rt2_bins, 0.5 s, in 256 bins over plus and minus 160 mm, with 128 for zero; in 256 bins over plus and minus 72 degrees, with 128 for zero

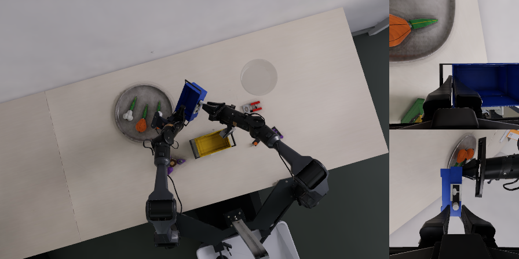R 460 2 182, 61 65 -46, -15 66 74, 25. L 463 111 97, 40 -43 -81, 62 -53 59, 3. Camera 339 94 1481, 4 -1 -100, -28 -96 0

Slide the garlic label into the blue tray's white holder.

0 130 94 132 132 136 111 171 134 198 148 149 114 114 255
